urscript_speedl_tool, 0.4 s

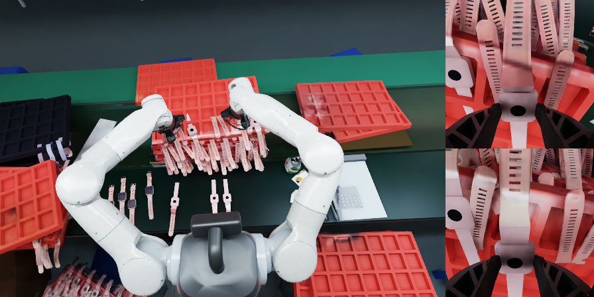R 46 838 675, -1 92 40, -96 11 -26, 33. L -235 869 630, -4 92 39, -93 11 -34, 33. Camera 1165, -2 86 52, 100 2 0

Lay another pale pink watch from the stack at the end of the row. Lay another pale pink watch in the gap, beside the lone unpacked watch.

speedl(in_tool([0.125, 0.028, -0.057, -0.02, 0.09, 0.08]), a=5) # right
rq_move(186) # right
speedl(in_tool([0.108, 0.029, -0.051, -0.03, 0.10, 0.10]), a=5) # left
rq_move(187) # left
